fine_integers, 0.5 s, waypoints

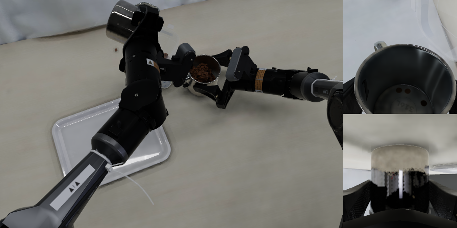R 477 -203 53, 53 75 -41, -82 58 0, 79. L 517 -60 233, 91 -11 -40, -33 41 -85, 79. Camera 131 -25 773, 34 -9 -94, -25 -97 0
47730,-20313,5300,-9372,18144,6106,7887,51720,-5981,23275,-10674,17922,-8281,7855

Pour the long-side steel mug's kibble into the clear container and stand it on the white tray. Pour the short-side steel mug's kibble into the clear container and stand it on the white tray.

47034,-22150,8936,-9588,17822,5442,5498,49921,-1815,22627,-14572,18269,-10960,5499
